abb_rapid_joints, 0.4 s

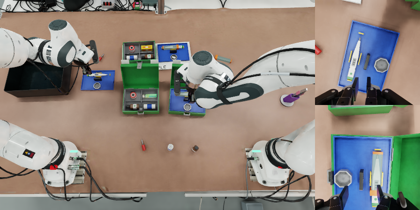R joints 40 8 12 -139 -5 147 -32, 296 -139 102, 0 -1 -100, 100 -4 0, 55. L joints -24 3 9 -145 0 148 60, 446 418 112, 0 0 -100, -96 -27 0, 19. Camera -99 25 1034, 35 1 -94, 0 -100 -1
T_ROB_R: MoveAbsJ [39.5,7.9,12.4,-138.9,-4.5,146.5,-31.7], vmax, fine, tool0;
T_ROB_R: g_MoveTo 55.2;
T_ROB_L: MoveAbsJ [-23.5,2.6,9.2,-145.0,0.5,147.7,59.9], vmax, fine, tool0;
T_ROB_L: g_MoveTo 18.6;

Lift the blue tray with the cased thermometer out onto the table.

T_ROB_R: MoveAbsJ [39.8,8.3,12.6,-139.2,-3.9,147.3,-31.2], vmax, fine, tool0;
T_ROB_R: g_MoveTo 55.7;
T_ROB_L: MoveAbsJ [-23.6,2.6,9.3,-145.1,0.6,147.7,59.8], vmax, fine, tool0;
T_ROB_L: g_MoveTo 19.1;
